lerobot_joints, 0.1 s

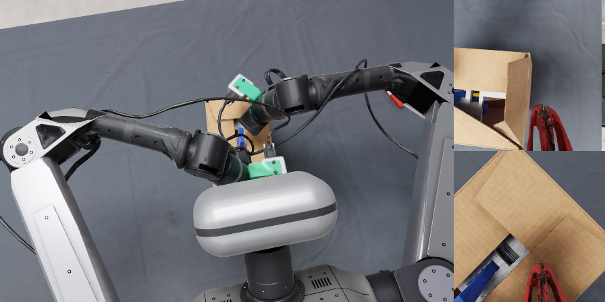R joints 41 148 -59 -23 -76 54, 454 -85 219, 34 24 -91, 62 -79 2, 0. L joints -54 164 -47 0 63 -25, 270 -39 285, -3 -39 -92, -100 8 -1, 0. Camera -26 80 1287, 36 -8 -93, -22 -98 0
{"right_j1.pos": 40.6, "right_j2.pos": 147.5, "right_j3.pos": -58.6, "right_j4.pos": -23.1, "right_j5.pos": -76.3, "right_j6.pos": 53.9, "right_grip.pos": 0, "left_j1.pos": -53.7, "left_j2.pos": 164.4, "left_j3.pos": -47.5, "left_j4.pos": 0.0, "left_j5.pos": 63.3, "left_j6.pos": -24.8, "left_grip.pos": 0}

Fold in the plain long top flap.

{"right_j1.pos": 39.5, "right_j2.pos": 148.2, "right_j3.pos": -59.3, "right_j4.pos": -23.4, "right_j5.pos": -76.0, "right_j6.pos": 54.2, "right_grip.pos": 0, "left_j1.pos": -53.0, "left_j2.pos": 166.3, "left_j3.pos": -47.4, "left_j4.pos": 0.1, "left_j5.pos": 63.5, "left_j6.pos": -24.7, "left_grip.pos": 0}
